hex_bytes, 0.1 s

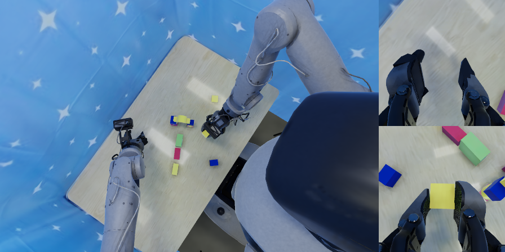R 76 916 130, -57 64 -51, -66 1 75, 29. L -227 907 119, -11 82 57, 98 0 19, 39. Camera 1032, 0 98 17, 100 0 0

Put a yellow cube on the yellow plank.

8B27F590D8D47F4752DAB800800800800800800AEA
